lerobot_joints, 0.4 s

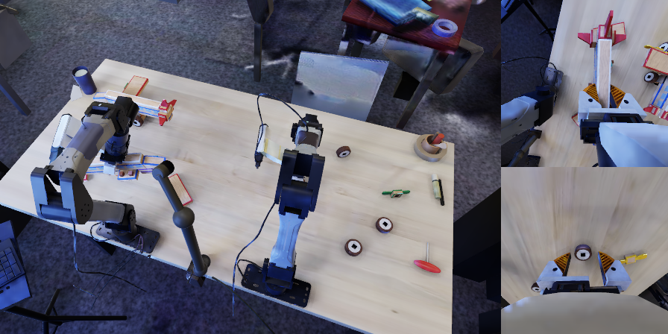R joints 5 112 82 -59 -1 -96, 363 -221 37, 1 0 -100, 98 19 0, 77. L joints 10 68 59 -81 -22 -98, 163 346 147, -5 38 -92, 95 29 7, 31. Camera -246 -248 1037, 51 17 -85, 32 -95 0
{"right_j1.pos": 4.7, "right_j2.pos": 111.6, "right_j3.pos": 81.7, "right_j4.pos": -59.4, "right_j5.pos": -0.8, "right_j6.pos": -96.2, "right_grip.pos": 80, "left_j1.pos": 9.7, "left_j2.pos": 68.1, "left_j3.pos": 59.5, "left_j4.pos": -80.6, "left_j5.pos": -22.4, "left_j6.pos": -98.4, "left_grip.pos": 33}

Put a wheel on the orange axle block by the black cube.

{"right_j1.pos": 4.7, "right_j2.pos": 112.4, "right_j3.pos": 78.9, "right_j4.pos": -56.1, "right_j5.pos": -1.0, "right_j6.pos": -96.4, "right_grip.pos": 80, "left_j1.pos": 9.7, "left_j2.pos": 68.1, "left_j3.pos": 59.5, "left_j4.pos": -80.6, "left_j5.pos": -22.4, "left_j6.pos": -98.4, "left_grip.pos": 0}
